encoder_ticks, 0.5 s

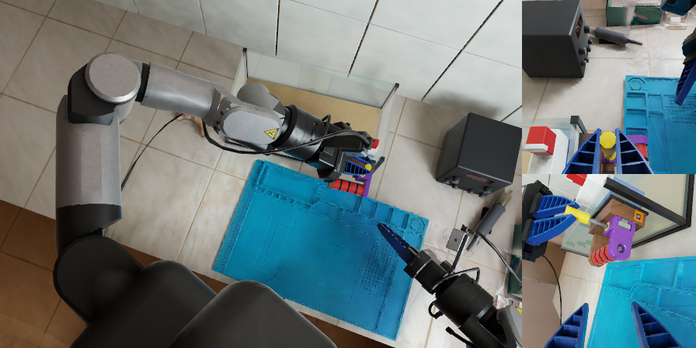R joints -59 -67 88 -75 -13 -56 22, 401 -101 115, 18 96 -24, 37 -29 -88, 38. L joints -83 67 -90 -101 -53 -11 -44, 471 10 162, 36 -77 -53, -91 -41 -2, 12. Camera 127 12 1055, 21 17 -96, 64 -77 0
1371,1287,3051,1190,1903,1412,2299,38,1100,2805,1020,897,1445,1920,1546,12

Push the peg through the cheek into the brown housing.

1371,1287,3051,1190,1903,1412,2299,38,1119,2796,1028,906,1445,1922,1559,0
